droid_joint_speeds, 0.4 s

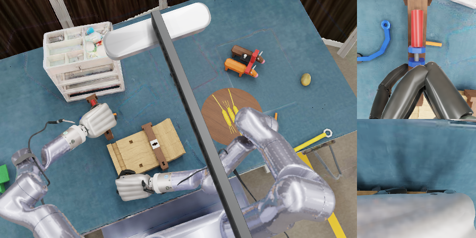R joints 66 -115 6 -83 -66 40 -92, 265 121 27, 34 3 -94, -8 100 0, 33, tips -14 96 116, -32 119 142, -31 74 86, -43 74 67, -58 71 57. L joints -63 -94 19 -40 106 63 7, 478 143 71, 16 1 -99, 13 -99 2, 23, tips 19 96 115, 44 112 140, 34 77 77, 47 83 63, 62 81 51. Camera -24 59 1262, 33 -12 -94, -35 -94 0

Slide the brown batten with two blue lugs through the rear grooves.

[0.01, 0.00, 0.00, 0.00, 0.00, 0.00, 0.01, 0.67, 0.000, 0.000, 0.000, 0.000, 0.000, 0.000, 0.000, 0.000, 0.000, 0.000, 0.000, 0.000, 0.000, 0.000, 0.000, 0.07, -0.23, 0.06, 0.44, 0.08, 0.13, -0.18, 1.00, 0.000, 0.000, 0.000, 0.000, 0.000, 0.000, 0.000, 0.000, 0.000, 0.000, 0.000, 0.000, 0.000, 0.000, 0.000]
